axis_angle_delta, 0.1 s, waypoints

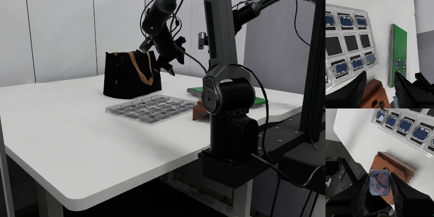R 291 -13 150, -13 64 -76, 53 -60 -60, 36. L 387 64 165, 25 -68 -69, -14 -73 67, 46. Camera -343 810 302, 70 -66 -27, -68 -73 0

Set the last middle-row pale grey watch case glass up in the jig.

right position: -4.3 1.3 -0.9; rotation: -0.15 -0.56 0.82 45.2; gripper: 3.1
left position: 0.2 0.3 -0.3; rotation: 0.75 -0.65 -0.12 2.0; gripper: 4.6
